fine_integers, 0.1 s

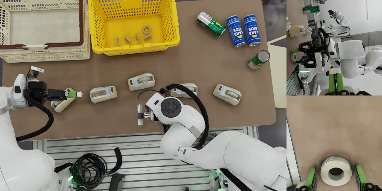R 244 -95 13, 0 0 -100, 100 0 0, 60. L 335 261 213, 0 -100 0, 0 0 100, 3. Camera 112 1 1420, 17 0 -99, -6 -100 -1
24350,-9537,1334,22253,22170,-95,6043,33496,26089,21255,15697,-15,-15,284

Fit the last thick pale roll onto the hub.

24364,-9447,1136,22225,22179,-76,1894,33495,26089,21254,15680,-2,-21,0
